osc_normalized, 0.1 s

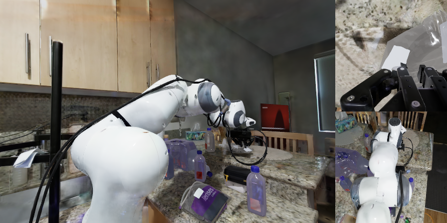R 872 114 165, 43 6 -90, -13 99 0, 19. Camera -80 -289 404, 61 79 3, 79 -61 -3

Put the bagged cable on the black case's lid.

[0.002, 0.001, 0.004, 0.000, 0.000, 0.000, 1.00]
